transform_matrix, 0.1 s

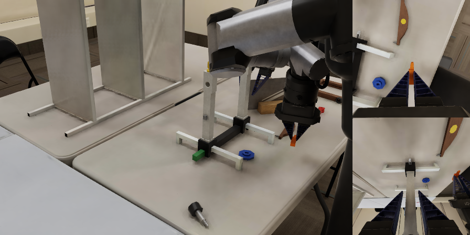R 382 -124 145, 1 45 -89, -100 0 -1, 43. L 188 -84 63, 10 -29 -95, -94 -34 0, 13. Camera -206 912 640, 58 -68 -45, -76 -65 0
right matrix: 0.003 -1.000 0.007 0.382 -0.892 0.001 0.453 -0.124 -0.453 -0.007 -0.892 0.145; gripper: 0.043
left matrix: 0.325 -0.940 0.102 0.188 -0.895 -0.340 -0.287 -0.084 0.304 0.002 -0.953 0.063; gripper: 0.013

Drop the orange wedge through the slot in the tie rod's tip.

right matrix: 0.003 -1.000 0.007 0.382 -0.892 0.000 0.453 -0.125 -0.453 -0.007 -0.892 0.145
left matrix: 0.358 -0.928 0.103 0.189 -0.879 -0.372 -0.297 -0.087 0.315 0.016 -0.949 0.067; gripper: 0.000
